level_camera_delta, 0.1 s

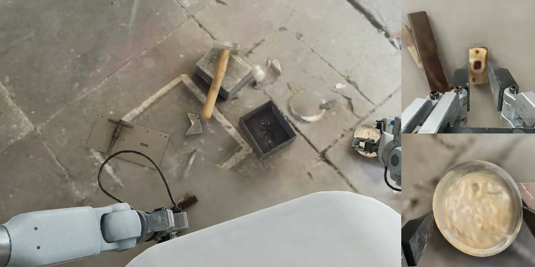R 488 1182 331, 5 91 40, 99 0 -13, 90. L -56 1183 93, 40 91 8, 20 0 -98, 19. Camera 1195, 0 96 29, 100 0 0

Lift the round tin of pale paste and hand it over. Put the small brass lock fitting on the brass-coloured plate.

R498492498500500500459 L500490501500500500481
